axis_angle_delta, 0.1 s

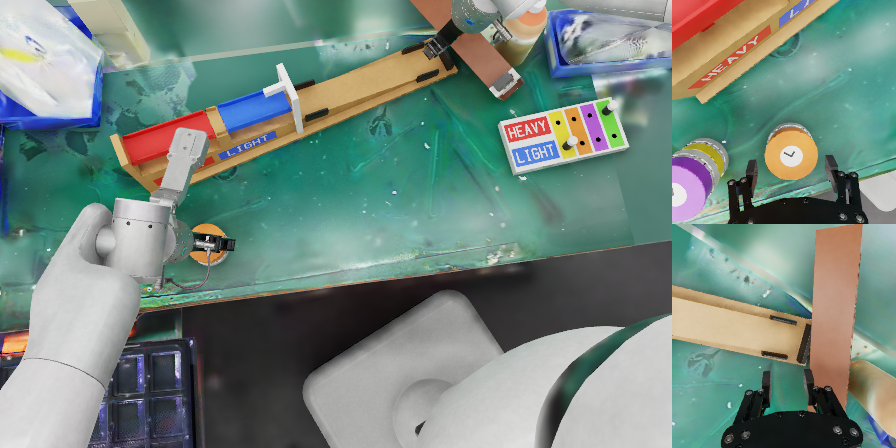R 513 -270 117, 26 -3 -97, 16 -98 7, 34. L 452 205 68, 16 -13 -98, -64 -77 0, 71. Camera 192 124 948, 19 -12 -97, -53 -85 0

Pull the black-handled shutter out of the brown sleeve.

right position: 0.0 -0.1 0.0; rotation: -0.28 -0.01 0.96 5.4; gripper: 6.6
left position: 0.0 0.0 0.0; rotation: 0.04 -0.62 -0.78 0.1
